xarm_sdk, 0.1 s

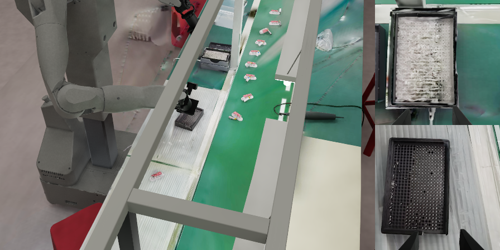R 550 -153 123, 10 56 -82, 98 -17 0, 32. L 494 358 169, 54 0 -84, -2 -100 -2, 32. Base. Head 0 58. Camera 925 -1665 1517, -18 70 -69, 97 25 0
right.set_servo_cartesian([549.5, -153.2, 123.0, -179.9, -34.5, 80.0])
right.set_gripper_position(300)
left.set_servo_cartesian([494.0, 358.1, 169.3, -178.9, -32.9, -1.7])
left.set_gripper_position(301)
base.move(0.0, 0.0, 0.0)
head.move(0.0, 57.9)

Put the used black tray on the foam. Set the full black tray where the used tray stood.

right.set_servo_cartesian([554.5, -136.2, 105.3, -179.6, -34.7, 79.5])
right.set_gripper_position(298)
left.set_servo_cartesian([508.4, 346.3, 148.6, -179.8, -33.1, -1.4])
left.set_gripper_position(292)
